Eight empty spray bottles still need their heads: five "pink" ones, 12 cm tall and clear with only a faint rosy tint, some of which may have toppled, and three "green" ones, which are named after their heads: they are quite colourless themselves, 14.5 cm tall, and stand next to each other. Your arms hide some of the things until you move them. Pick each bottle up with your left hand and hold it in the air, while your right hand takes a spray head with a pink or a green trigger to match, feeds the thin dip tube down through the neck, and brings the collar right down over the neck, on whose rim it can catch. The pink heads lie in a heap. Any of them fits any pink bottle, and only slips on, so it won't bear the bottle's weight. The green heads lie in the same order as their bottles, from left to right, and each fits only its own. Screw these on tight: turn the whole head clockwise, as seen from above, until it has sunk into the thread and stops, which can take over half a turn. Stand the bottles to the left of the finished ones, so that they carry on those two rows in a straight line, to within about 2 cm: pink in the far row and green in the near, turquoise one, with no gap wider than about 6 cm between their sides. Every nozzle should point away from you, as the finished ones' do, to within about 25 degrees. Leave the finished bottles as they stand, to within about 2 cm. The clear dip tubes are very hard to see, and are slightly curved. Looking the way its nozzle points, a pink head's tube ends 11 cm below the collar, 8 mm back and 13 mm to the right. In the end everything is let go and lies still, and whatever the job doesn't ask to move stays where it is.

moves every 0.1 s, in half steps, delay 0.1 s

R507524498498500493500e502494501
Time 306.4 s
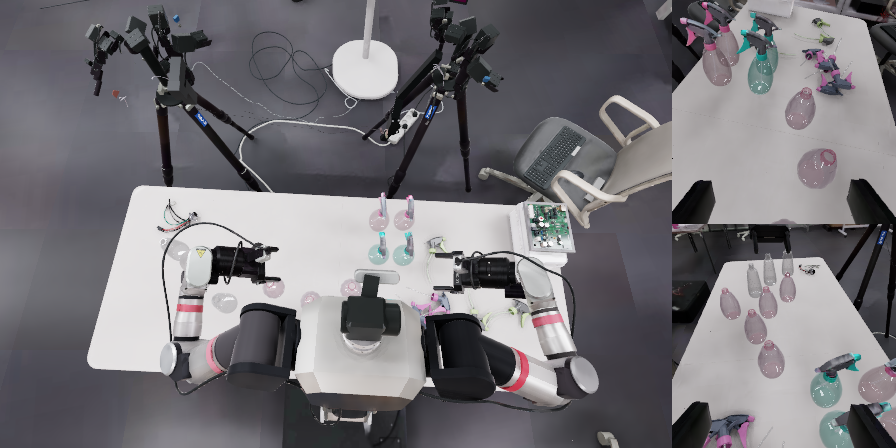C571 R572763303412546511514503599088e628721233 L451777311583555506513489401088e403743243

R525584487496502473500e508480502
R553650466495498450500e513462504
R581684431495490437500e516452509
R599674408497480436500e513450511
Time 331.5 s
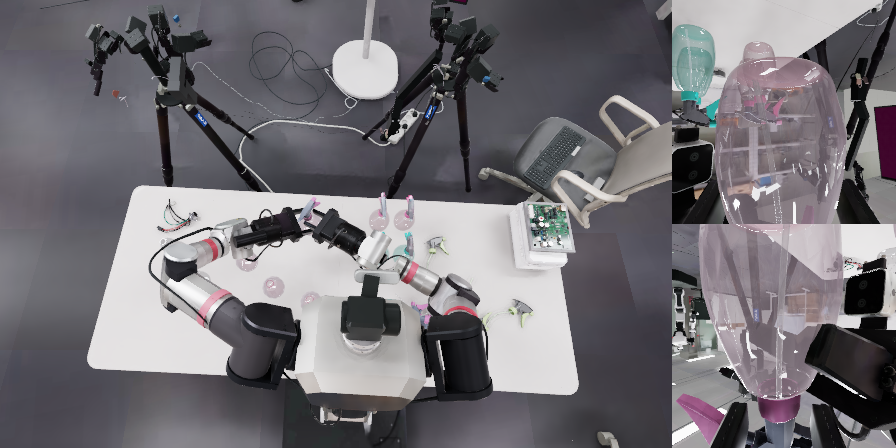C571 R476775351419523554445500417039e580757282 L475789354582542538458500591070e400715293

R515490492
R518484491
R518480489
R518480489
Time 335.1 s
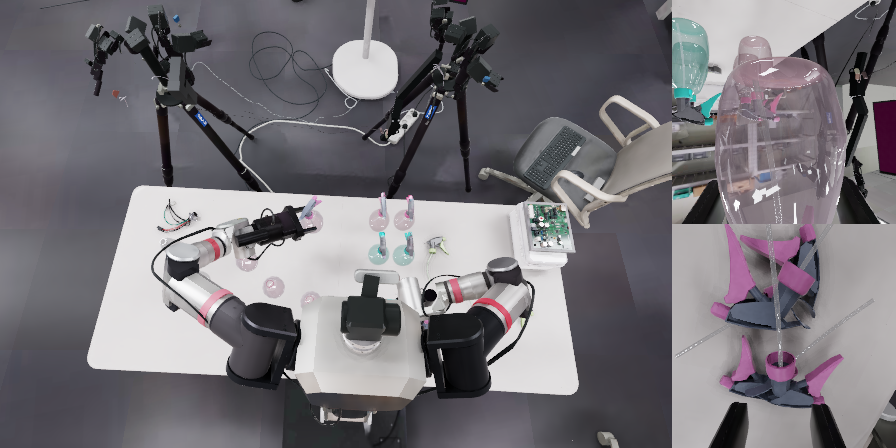C571 R558820272509599486525484405039e610732288 L478788356583538540457498590070e402717294

L538500525506492487490e520532511
L541500528509490486490e524536510
L545500531509486486490e528540511
L546504534509484486490e532542510
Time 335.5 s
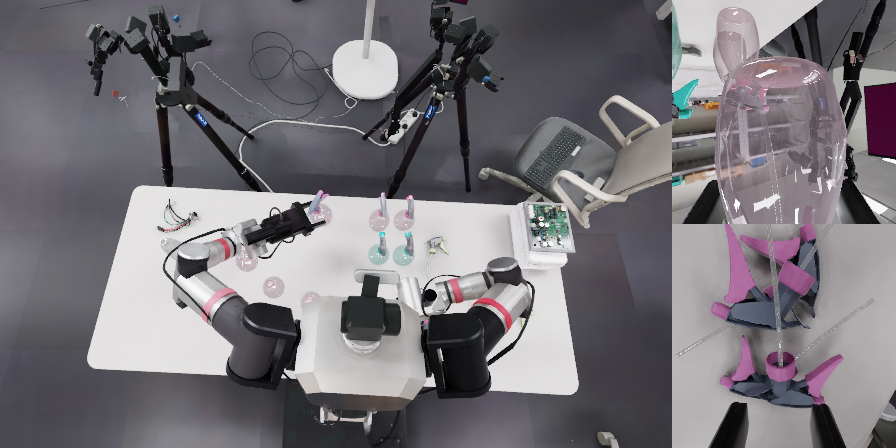C571 R558820272509599486525484405039e610732288 L486788363583528549450496586070e407724296

L547506536506482487490e537544510
L545510536506480487490e539546508
L543514535506480489490e544546508
L542520532503478490490e547546504
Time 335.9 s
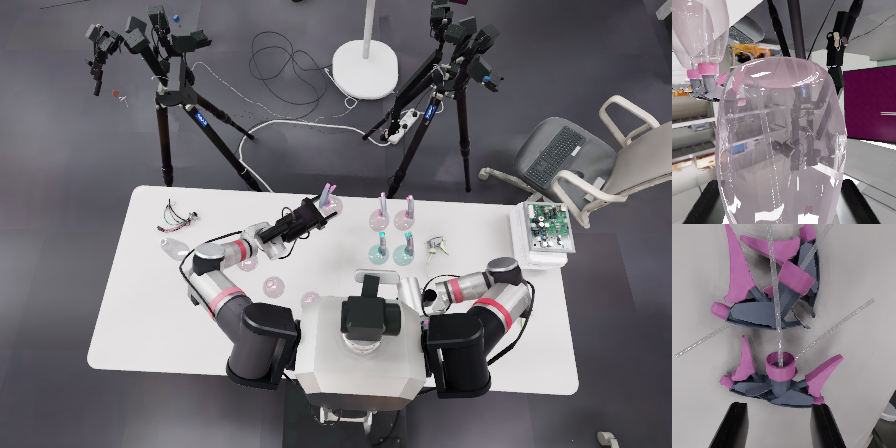C571 R558820272509599486525484405039e610732288 L495790371577518562438496578070e415733298

L540524532502474494490e549546503
L538532525499474496490e551544499
L536538520495476496490e553542498
L536544513494476500490e554540496
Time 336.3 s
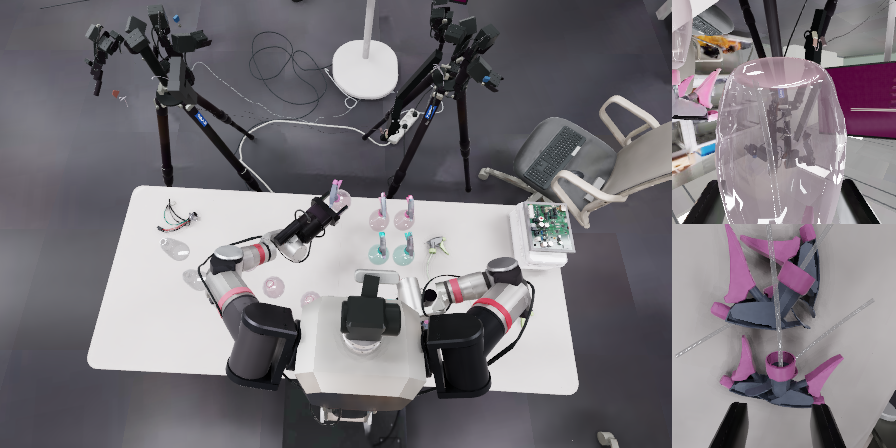C571 R558820272509599486525484405039e610732288 L502796377565516575425497566070e425742299

L535546509491476503490e552536494
L535550501488478505490e551534491
L533552494486482504490e551530491
L533552488484484505490e547526490
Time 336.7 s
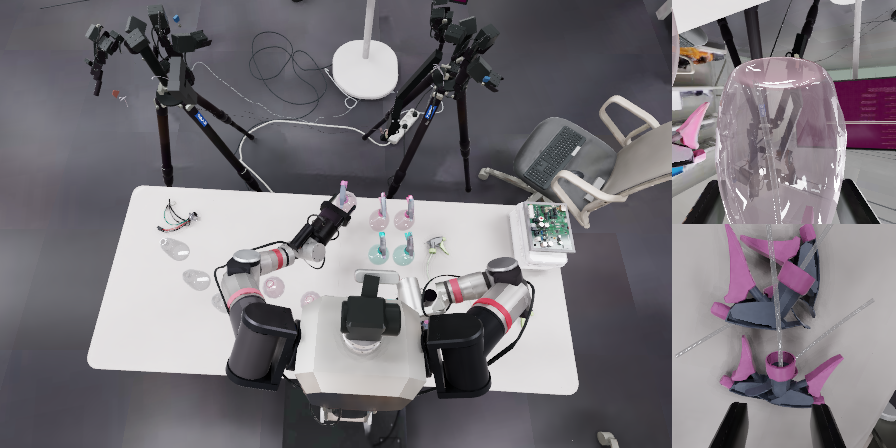C571 R558820272509599486525484405039e610732288 L509806378551524582415498553070e436749298

L530550484485486508490e545522489
L529546480486488506490e544520489
L528544479486490506490e537516489
L526538479486492504490e533514489
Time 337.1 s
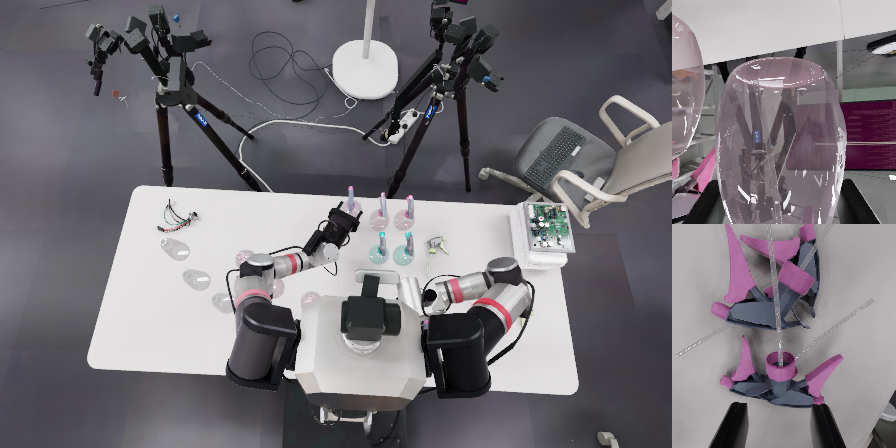C571 R558820272509599486525484405039e610732288 L515816375542536583411498546070e444753296

L521530481489494503490e526510491
L513522485491496503490e517508493
L507512490e509504497
L504506493e505502497
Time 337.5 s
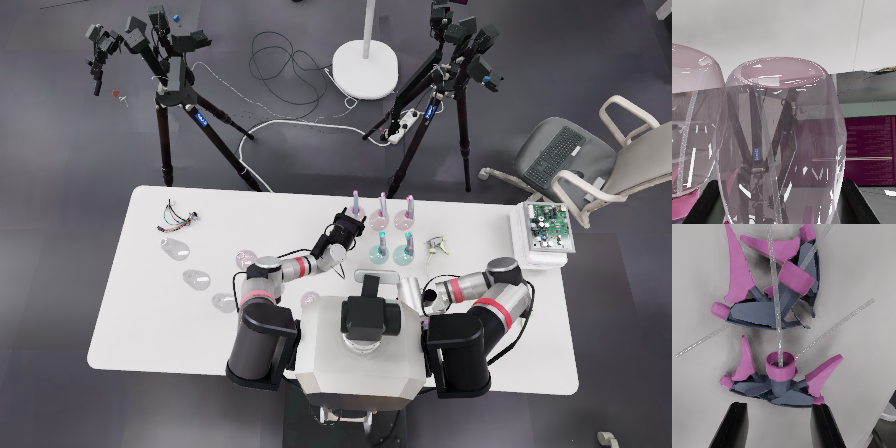C571 R558820272509599486525484405039e610732288 L517820372539542582410499543070e448754295

L503502497
hold
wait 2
L503510499
L501520498
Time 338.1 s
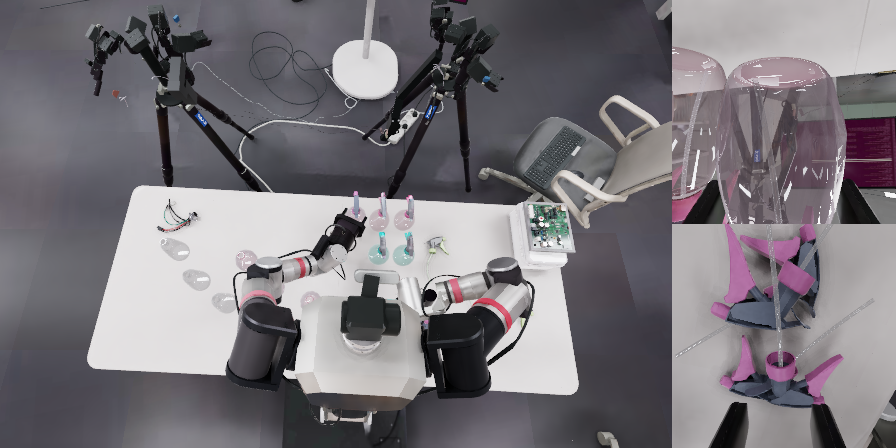C571 R558820272509599486525484405039e610732288 L518821372539542582410500543070e449755294

L501524498
L501522498
L501516498
L501512498
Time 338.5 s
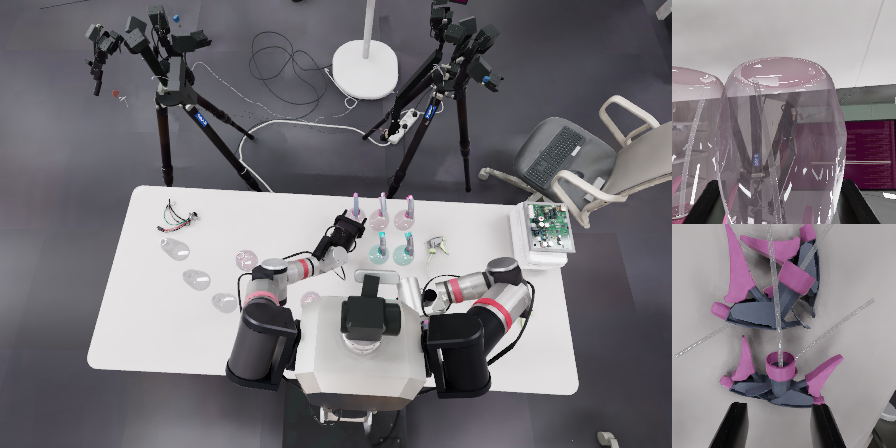C571 R558820272509599486525484405039e610732288 L518825372539542582410500543070e452756293

L501508498
hold
L501500498500500500516
L501500498500500500516
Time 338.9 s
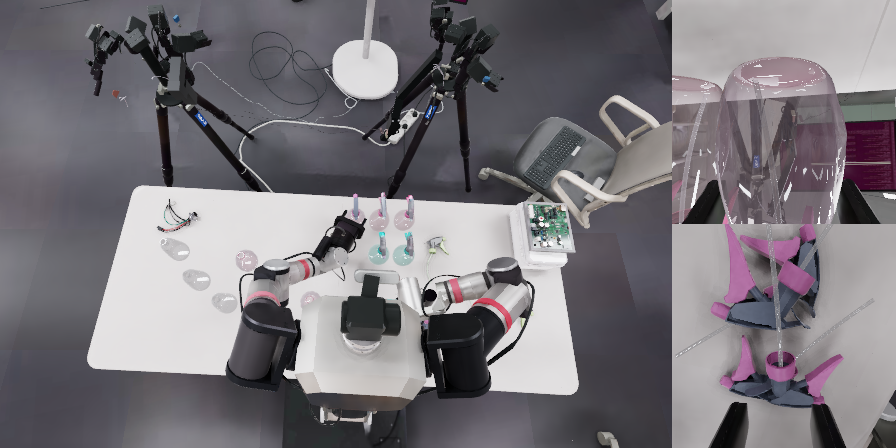C571 R558820272509599486525484405039e610732288 L518826372539542582410499543071e453756293

L501500498500500500514
hold
hold
hold
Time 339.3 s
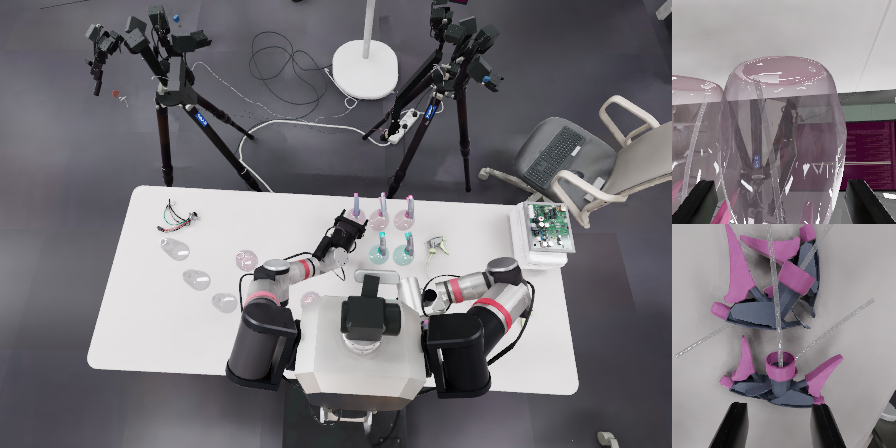C571 R558820272509599486525484405039e610732288 L518826372539542582410499543084e453756293

hold
L495496490
L491490482
L492494487
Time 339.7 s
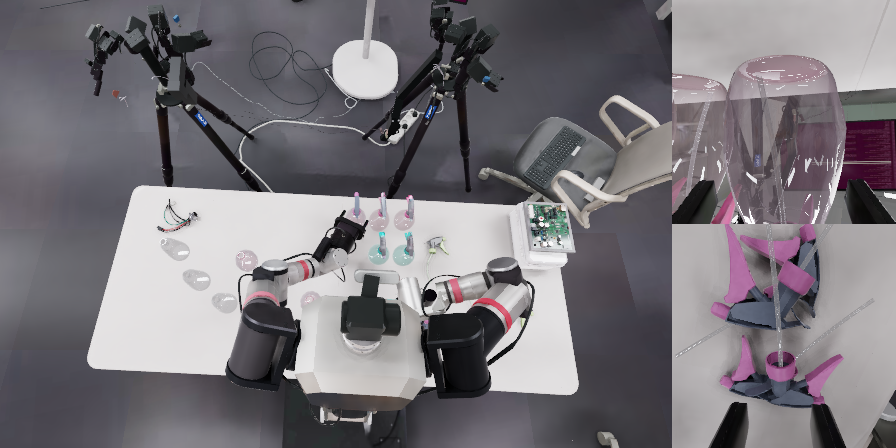C571 R558820272509599486525484405039e610732288 L517825370539542582410499543084e451756293

L494490487
L490486484
L487484481
L488482479
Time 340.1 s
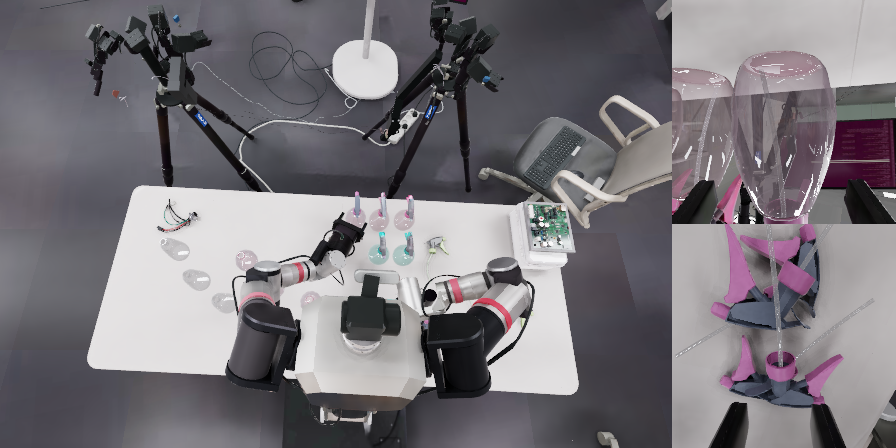C571 R558820272509599486525484405039e610732288 L515822367539542582410499543084e445756292

L490482480
L490482480
L490482480
L490482480
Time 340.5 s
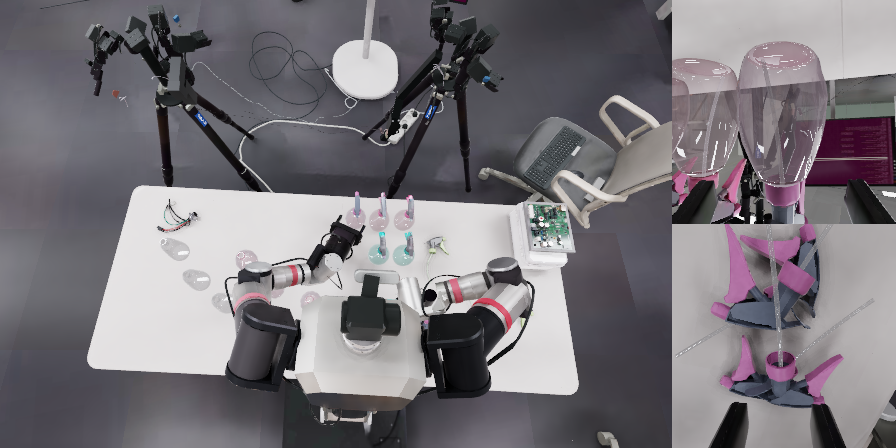C571 R558820272509599486525484405039e610732288 L513818362539542582410499543084e440755291

L493490489
L497498497
hold
hold
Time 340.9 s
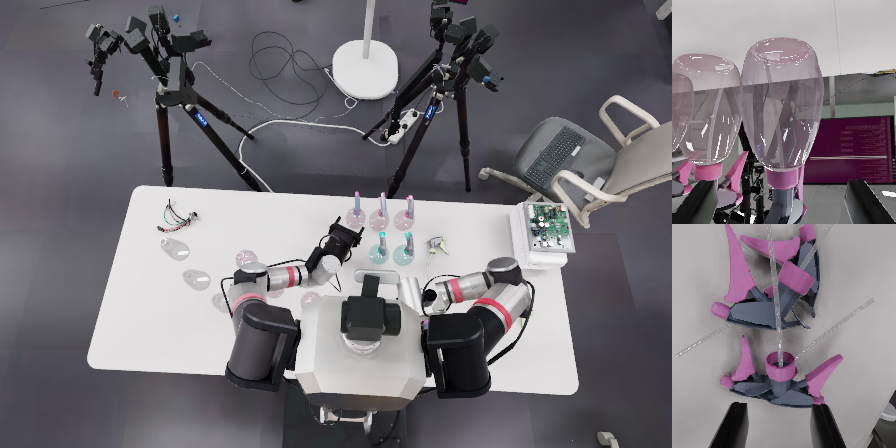C571 R558820272509599486525484405039e610732288 L513817361539542582410500543084e437755289

L497496497501498498500e496502494
L487484488502492492500e484508478
L469464480507484485500e470516455
L447446475511476478500e458518434
L420426474516466476500e452518415
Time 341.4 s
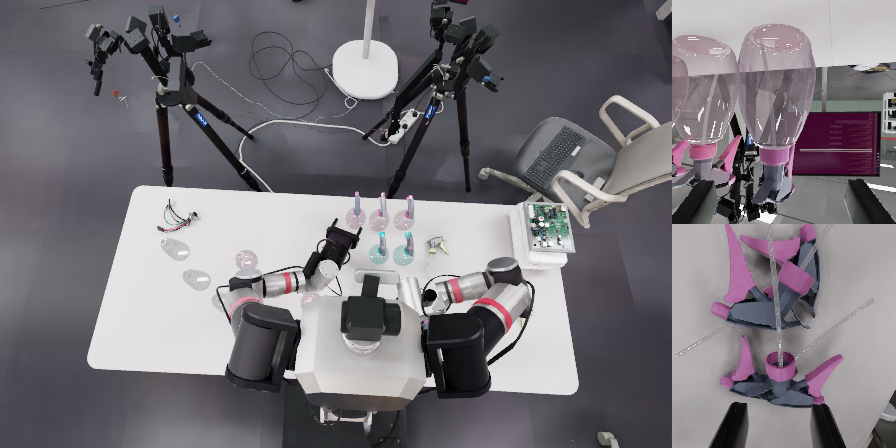C571 R558820272509599486525484405039e610732288 L507810357534534588406507534084e432757281

L390406475520458477500e448512401
L361388474526452479500e446502392
L342376470531450483500e447492391
L336372462531452487500e453482392
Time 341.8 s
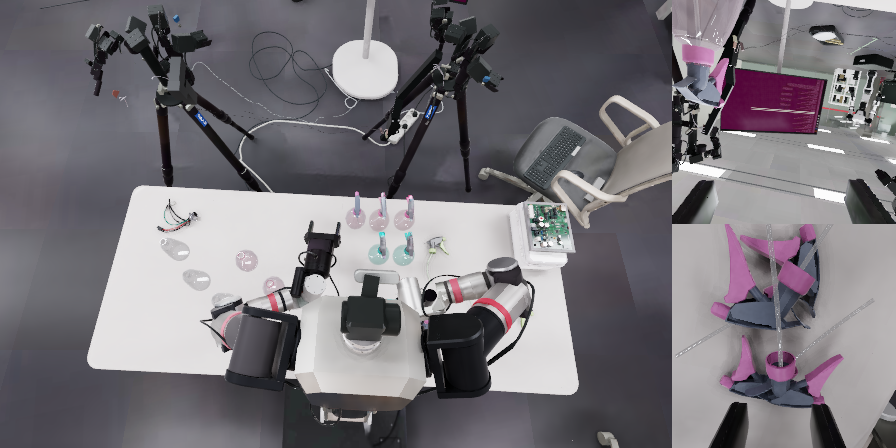C571 R558820272509599486525484405039e610732288 L480786352507513599402518504084e422758262

L342374456532456491500e460476403
L364384452531460495500e467474418
L398410459523470499500e477476440
L440444472515484500500e487484462
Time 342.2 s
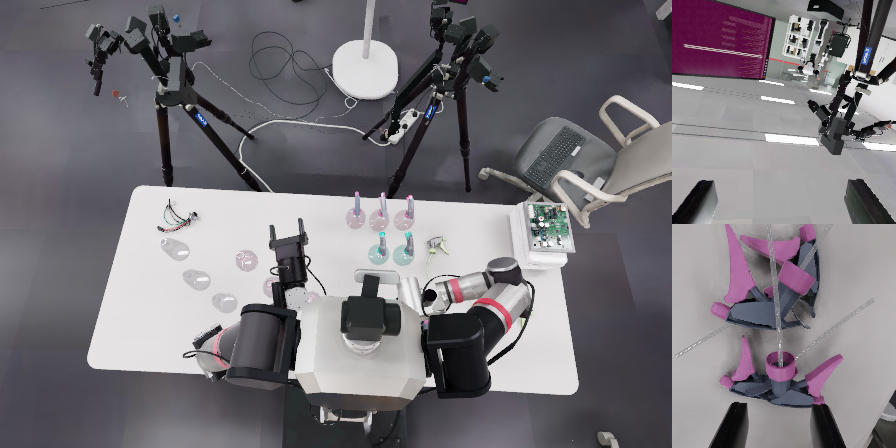C571 R558820272509599486525484405039e610732288 L452763343479492597405523481084e415754246

L475478488506494500500e495492484
L494494498
hold
hold
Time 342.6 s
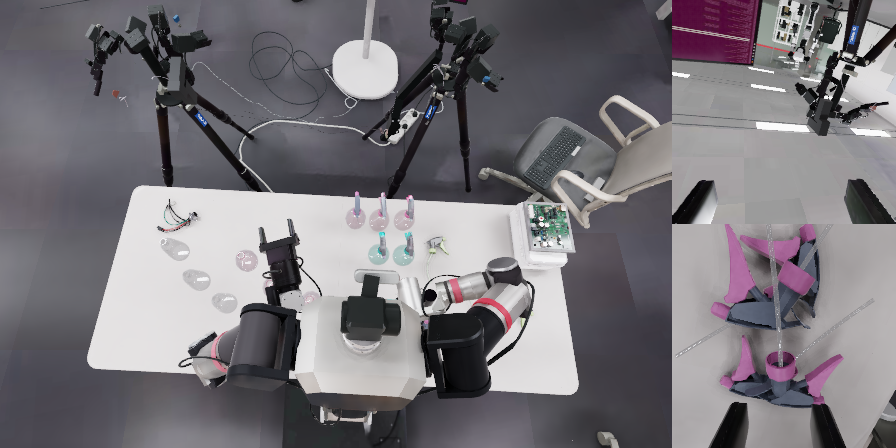C571 R558820272509599486525484405039e610732288 L449760342477490597405524480084e415752241

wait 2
L496518492496498501500e503500490
L489566467484498503500e510498463
L483630427468496507500e521492427
L478674384455494509500e534484402
L480690345447494508500e542474388
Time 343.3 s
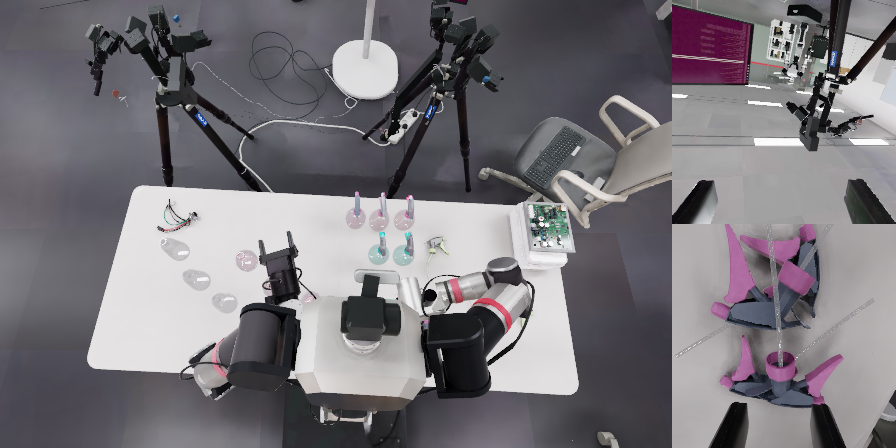C571 R558820272509599486525484405039e610732288 L446782329474507596405516473084e418750230

L483682316444494505500e548462389
L491654310446494504500e548458402
L499612334457496503500e541460425
L501566391473498500500e527474454
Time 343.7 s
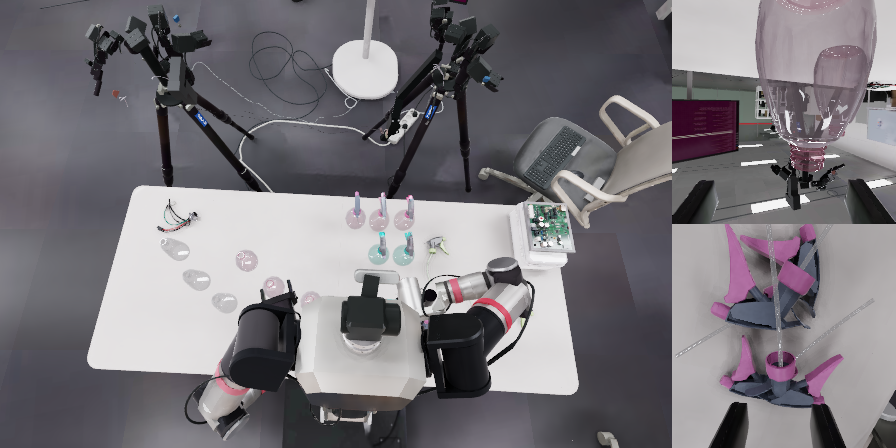C571 R558820272509599486525484405039e610732288 L444814293470539587406502467084e426744212

L503526453487500500500e512488481
L501504490
hold
hold
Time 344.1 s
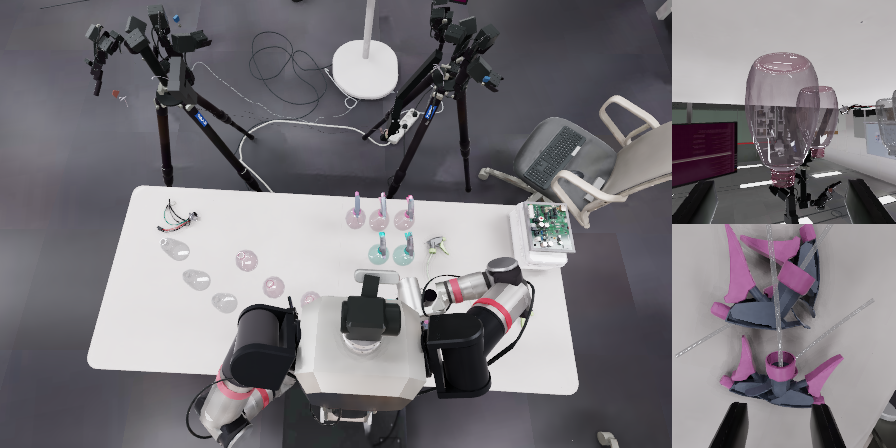C571 R558820272509599486525484405039e609733289 L444817287470544585406500467084e428742208

hold
R501510498501498498500 L497506510
R499520496502498494500 L494512519
R502526494503498490500 L491514527
R502526494503498490500 L491514527
R502526494503500490500e470516514 L490514526
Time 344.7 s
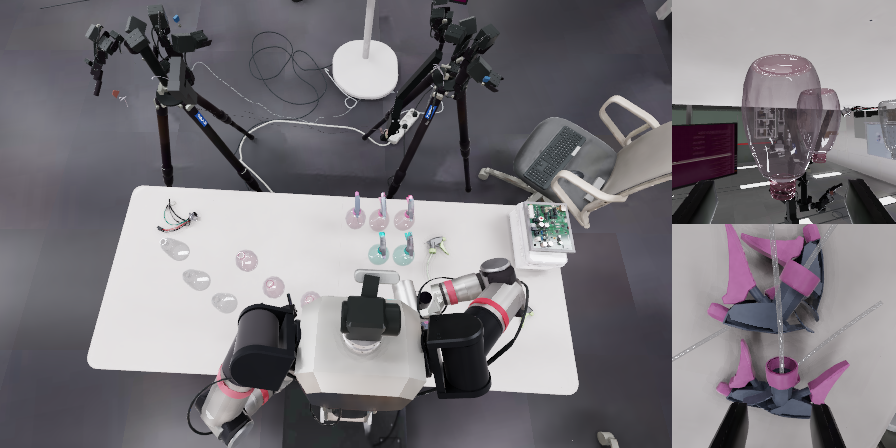C571 R558824271515598488526485405039e606737289 L442820291470544585406500467084e428744210

R502526494501500490500e470516514 L490514526
R503526499502498492500 L491514527
R503526497502498492500 L491512527
R504526493 L491512527
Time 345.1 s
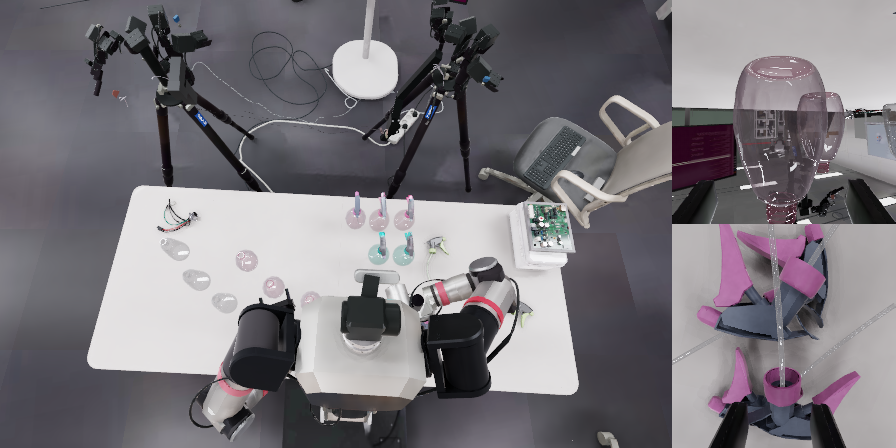C571 R558830271521597490526485405039e602740290 L440822296470544585406500467084e428747213

R506526496 L491514527
R508526496 L491514527
R508524496 L491512527
R506522496 L494510525
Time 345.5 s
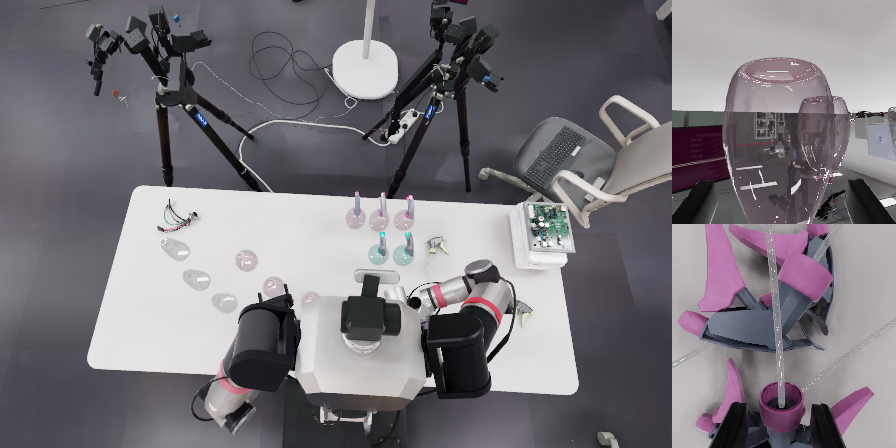C571 R559835270521597490526485405039e600743289 L438825301470544585406500467084e428749216

R506522496 L495510522
R503512497 L498506514
R503504499 L498502506
R501500498500500500462 L501502503501500498460
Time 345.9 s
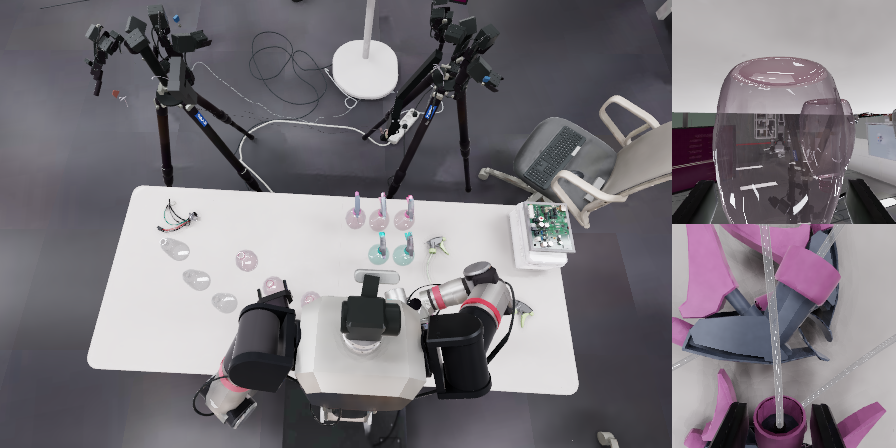C571 R560837270521597490526485405039e600744288 L438826304470544585406500467084e428750218

R501500498500500500462 L501502503501500498460
R501500498500500500472 L501500503502500501460
R501500498500500500472 L501500503502500501460
R503500499500500500472 L502500501500500500460
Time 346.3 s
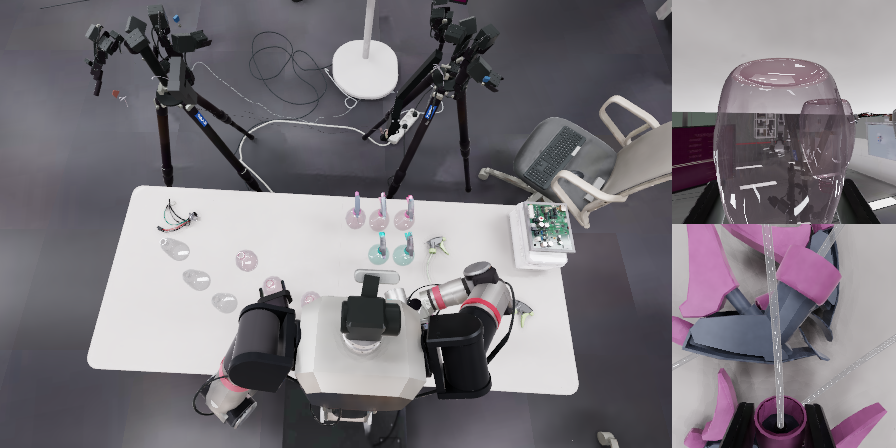C571 R559837270521597490526485405029e600744288 L438826304470544585406500467070e428750218

R502500501 L502500501500500500460
R500490500 L500490500
R500478500 L500478500
R499472502 L499472497
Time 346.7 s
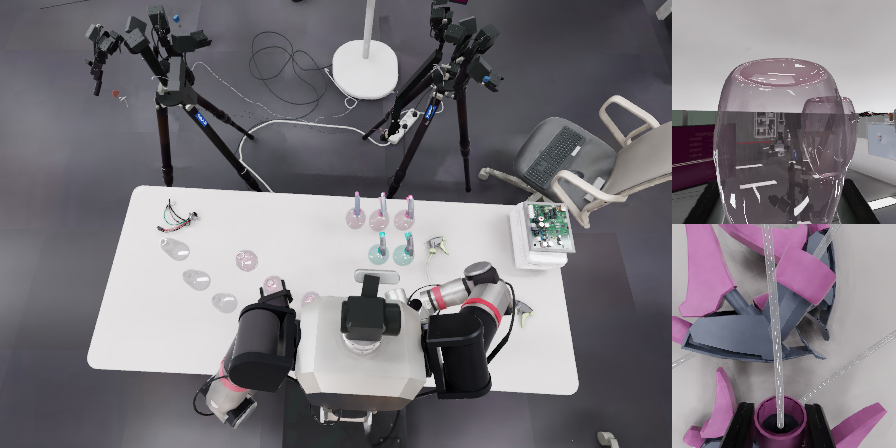C571 R560835269521597490526484405029e601743288 L438824304470543585406500467070e427750218

R501472504 L497472497
R499472502 L497472497
R499472502 L494472498
R499472504 L494472498
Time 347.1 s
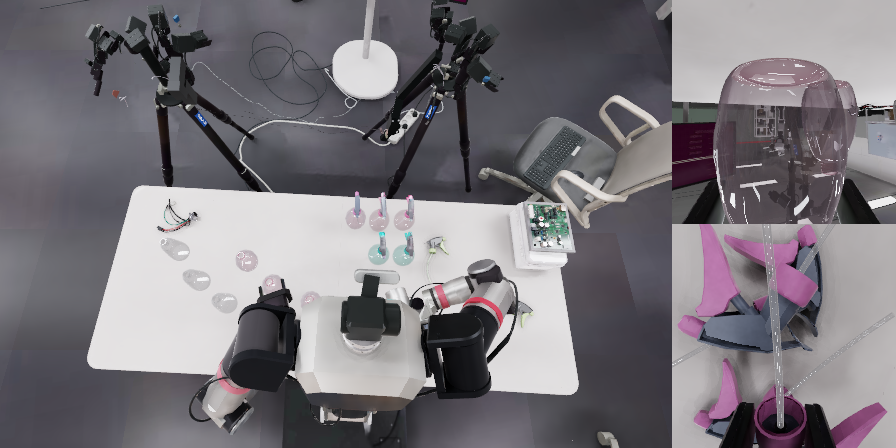C571 R560830269521597490526484405029e602740289 L438818304470544585406500467070e426747215

R501472504 L497472497
R499472502 L497472497
R499472502 L496472499
R499470504 L496472499
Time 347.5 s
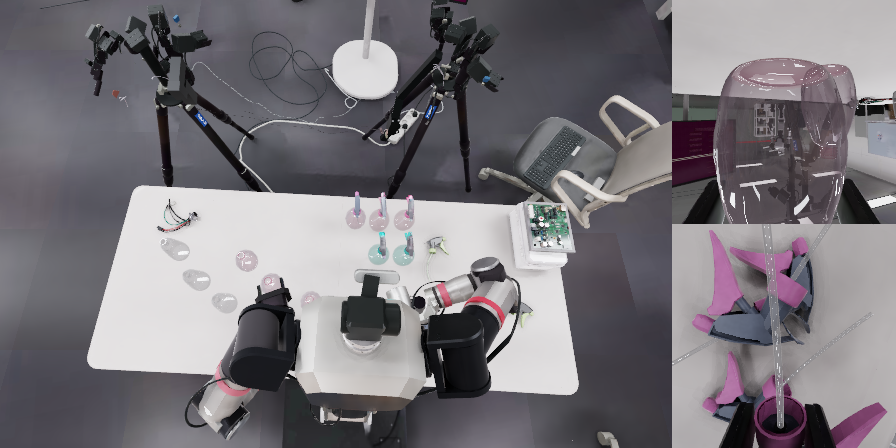C571 R560824269521597490526484405029e603738291 L438813304470543585406500467070e425744213

R499470504e497478522 L497472497
R499472504e494476525 L497472497
R501472503 L496472499
R502484501 L496484499
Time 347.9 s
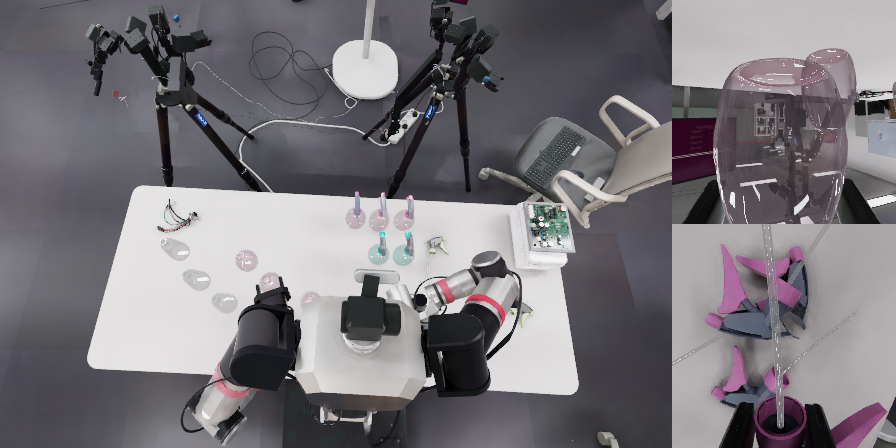C571 R560818269521597490526485405029e603735294 L438807304470544585406500467070e423742211

R499496502 L497494497
R499500502 L497500497
L496500499
L496500499
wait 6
R497500501e499500502
R488500505501504504490e499498502
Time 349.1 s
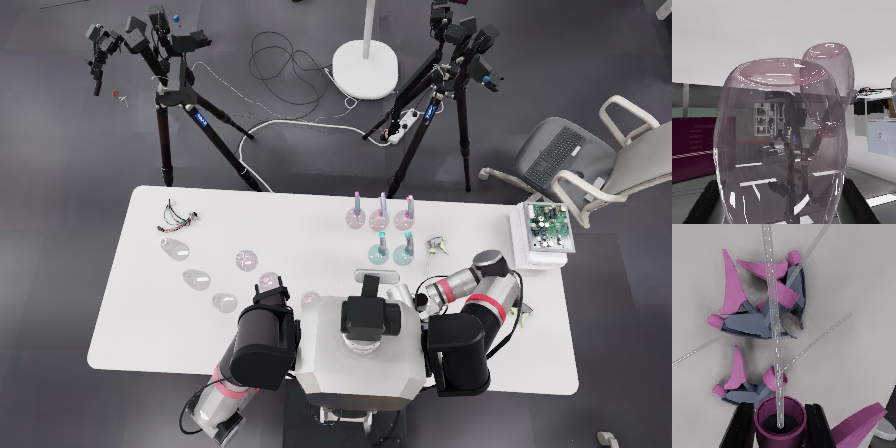C571 R560817269521597490526485405029e603734294 L438806304470543585406500467070e423741210

R474500509500506513490e501494503
R461500511500508519490e503490503
R449500515499512523490e503490503
R436496522500514527490e505488504
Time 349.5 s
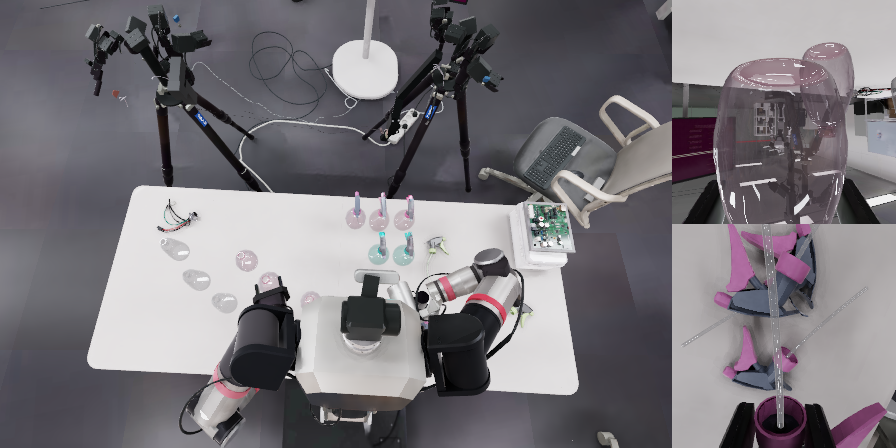C571 R551818271508599489522487403029e604732295 L438806304470543585406500467070e423741210

R430490528502516532490e506484506
R421482531501516536490e508482507
R413472537502516540490e509480505
R407462542501516544490e509480505
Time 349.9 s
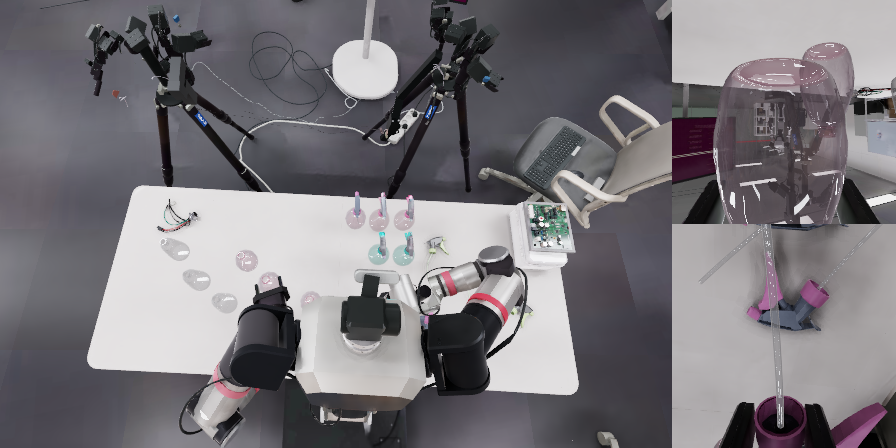C571 R535814278480598490512492401029e605729296 L438806304470543585406500467070e423741210

R405450547502516547490e509478505
R406438550501516549490e509476505
R406424550503512551490e509476505
R411414549503512551490e509476505
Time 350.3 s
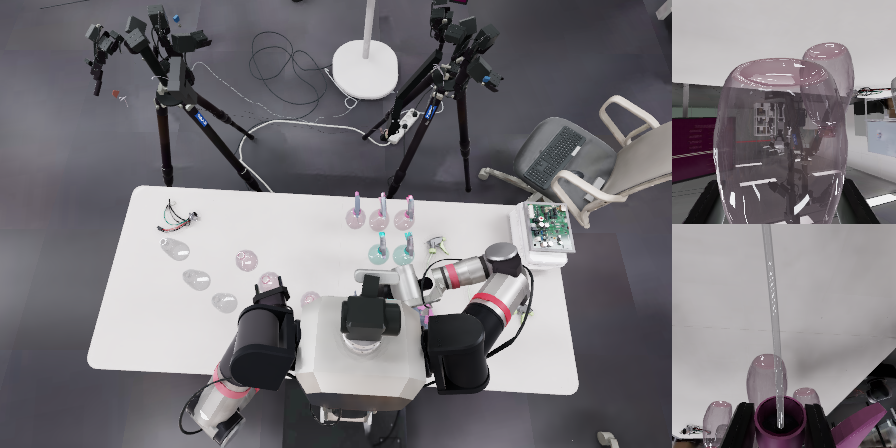C571 R514801287446584494504496400029e607724297 L438806304470543585406500467070e423741210

R417402549501510551490e509476505
R425392545501506551490e510476503
R434384542503504551490e510476503
R445380535503502551490e510474501
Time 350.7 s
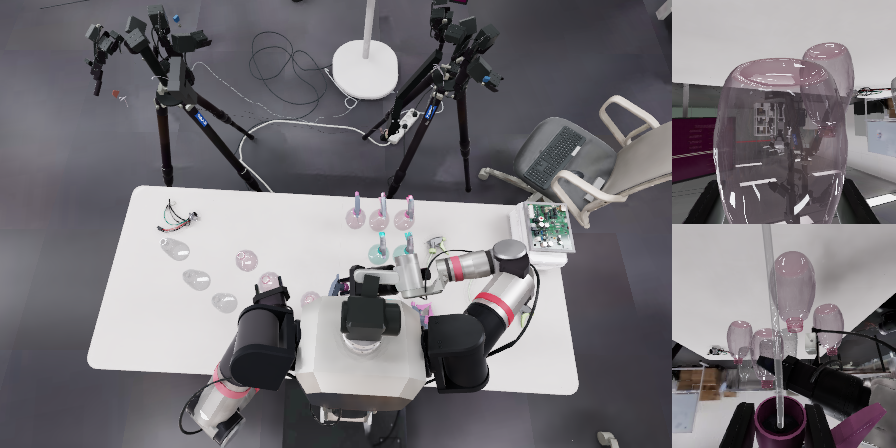C571 R498779296418558498500496400029e609719298 L438806304470543585406500467070e423741210

R455378528501500549490e508476501
R465380523502496545490e508478501
R476384517503496543490e506478500
R483392513502496540490e507482498
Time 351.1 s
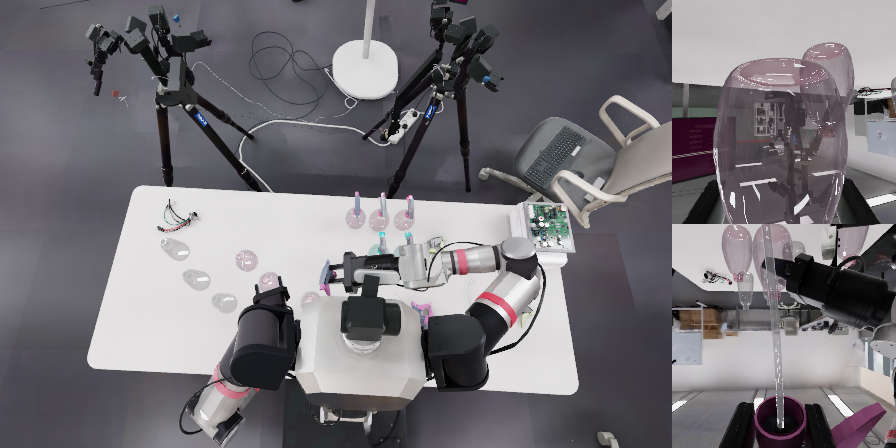C571 R490753301404527497503498400029e610715298 L438806304470543585406500467070e423741210

R492402506501494536490e506484500
R497412503503494530490e504484499
R500426500503494524490e504486499
R503442499502494520490e504490499
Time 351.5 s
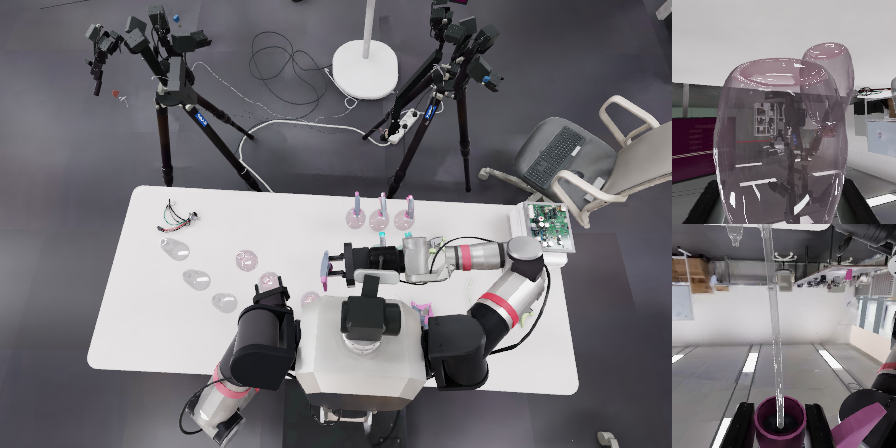C571 R489735301400504493507499400029e612712298 L438806304470543585406500467070e423741210

R503458497501496515490e503492499
R502476501501498509490e503496499
R502490501e500498500
hold
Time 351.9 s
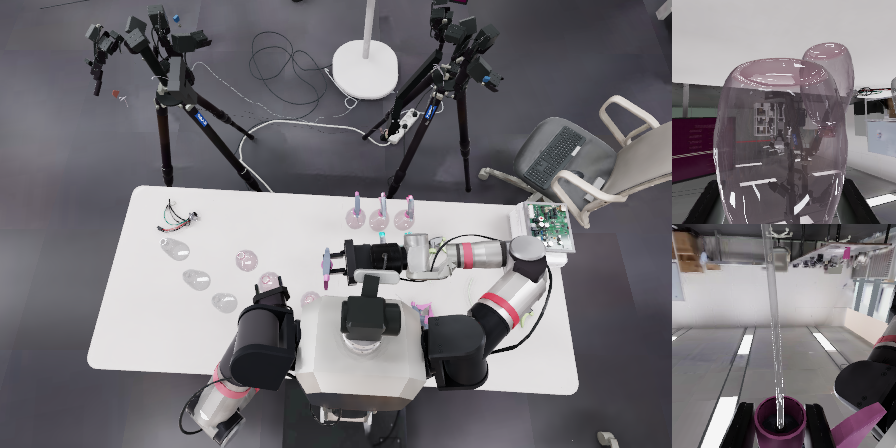C571 R489729301400497491509501400029e612710298 L438806304470543585406500467070e423741210

hold
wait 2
L506500506500504500490e494500504
L524500524501518498490e480500517
L548500547501538496490e461502536
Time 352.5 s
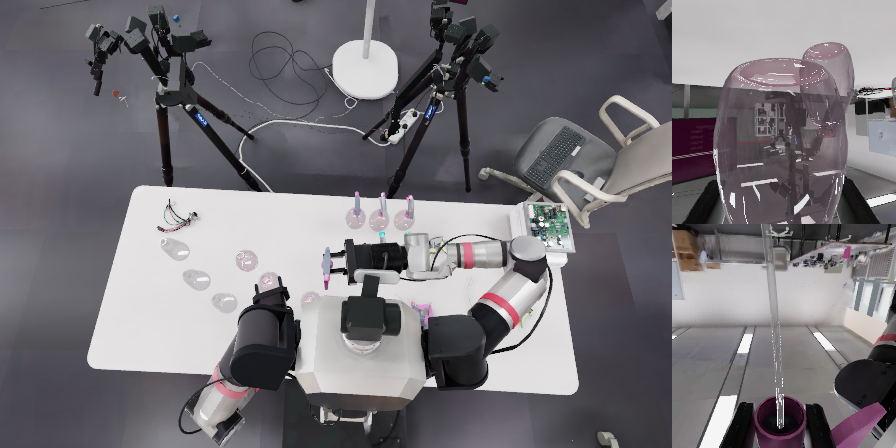C571 R489729301400497491509501400029e612710298 L440807306475544586404500472070e420741213

L565498561501554496490e446500552
L576496564503564499490e436498568
L578494559501570503490e433492577
L574494545498572506490e436486582
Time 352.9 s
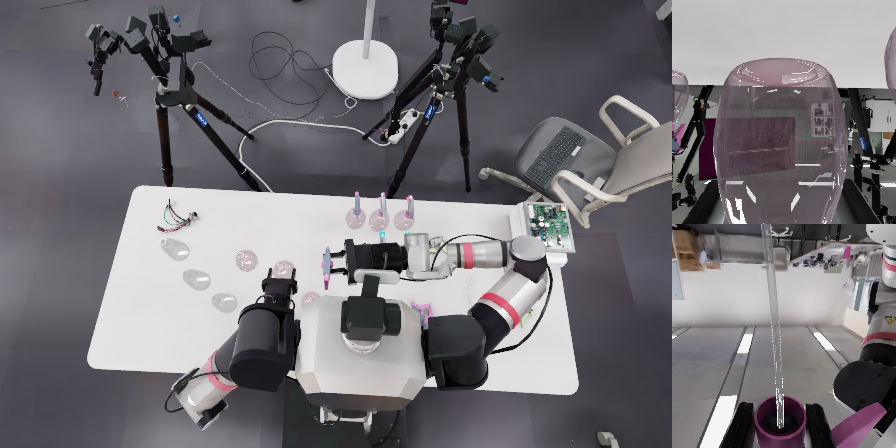C571 R489729301400497491509501400029e612710298 L455806317515544589401501516070e409739224

L564494531497568510490e440478584
L548494520496562511490e450474578
L534496511496552511490e460474567
L519496506497538510490e471476552
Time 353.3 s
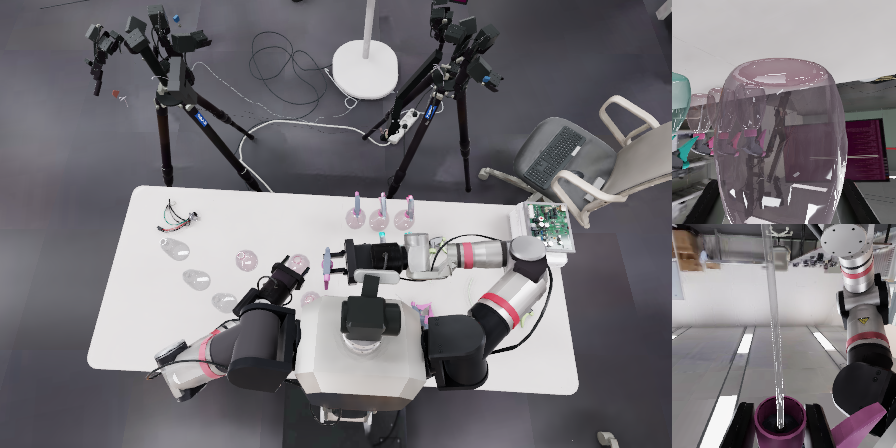C571 R489729301400497491509501400029e612710298 L466806321548549572418496557070e399735238

L510496503498524506490e483484532
L504498501499510502490e494494513
hold
hold
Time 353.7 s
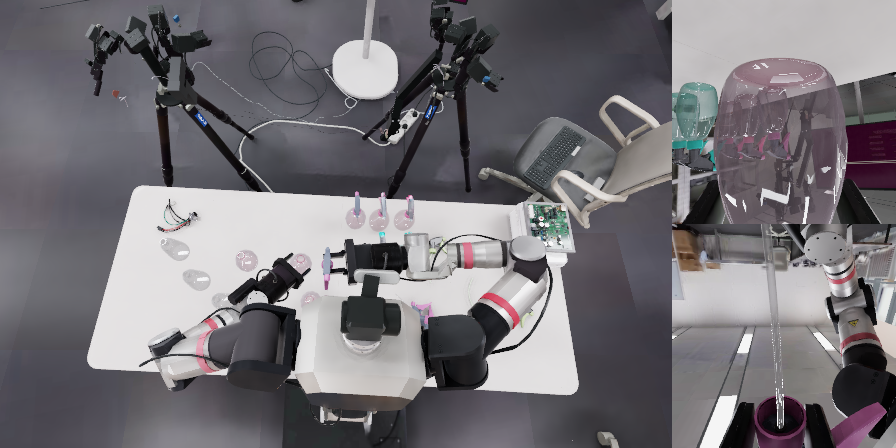C571 R489729301400497491509501400029e612710298 L467805320554551567425494566070e396733244

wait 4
L506502500500502500490e501504503
L520506498498510499490e503506511
L538510493494520498490e502510526
L552512489494530498490e502510539
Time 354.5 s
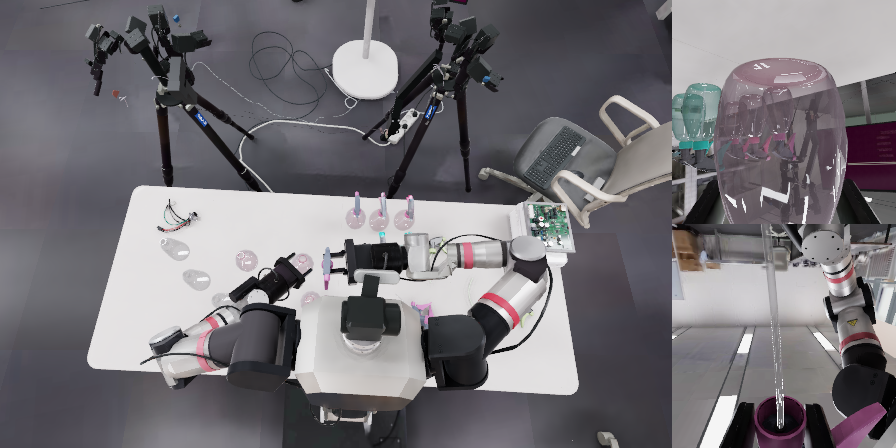C571 R489729301400497491509501400029e612710298 L471806320559552562430496571070e397734246

L561512486494538500490e503512551
L567510481494546500490e503510564
L569502476494552498490e504506573
L570492472494556494490e501494595
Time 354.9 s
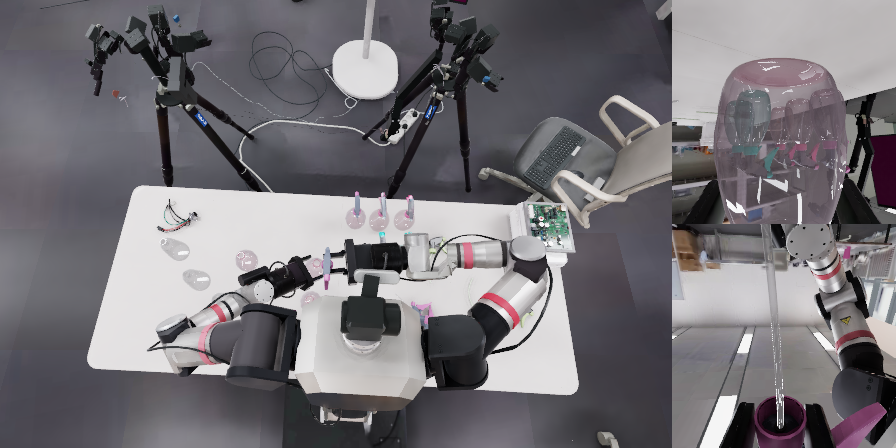C571 R489729301400497491509501400029e612710298 L484808315575554538455500589070e398736257

L558486468494564498490e506490599
L546478468497562497490e512490586
L531468470497562495490e515482585
L518460470497562495490e517476583
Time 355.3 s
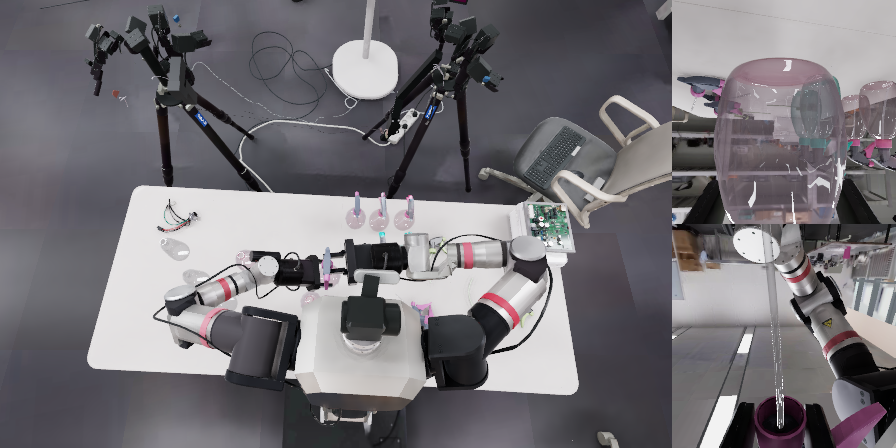C571 R489729301400497491509501400029e612710298 L494804307585552497500505600070e400734275

L507452477500558494490e519470579
L497446482501554492490e519466571
L487442488501550492490e519462565
L483440495501544492490e518460556
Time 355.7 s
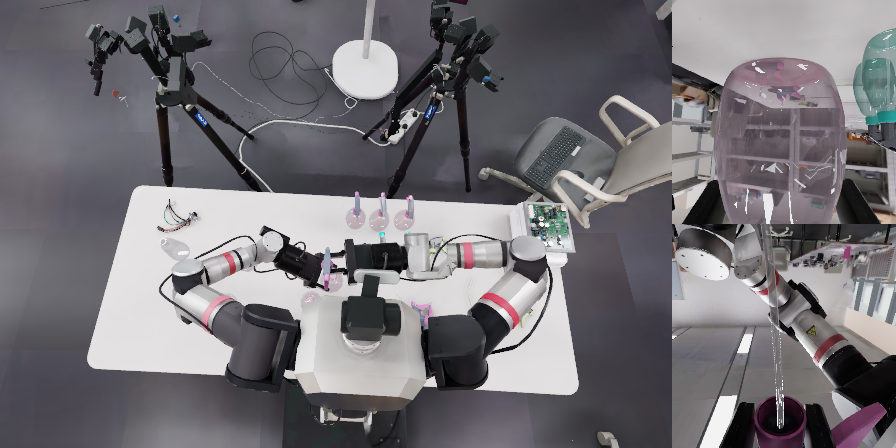C571 R489729301400497491509501400029e612710298 L494793302580547463540504591070e403728289

L480440498501538492490e516462549
L481444500501532492490e514466540
L482454503501526492490e513470531
L486466504502518494490e510478522
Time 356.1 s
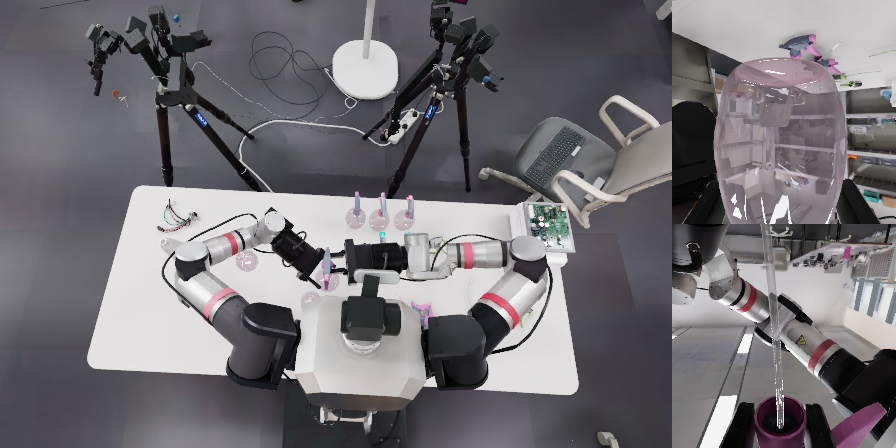C571 R489729301400497491509501400029e612710298 L490781302571542444562500579069e406721298

L491480503501510498490e505486512
L496490501e501494504
hold
hold
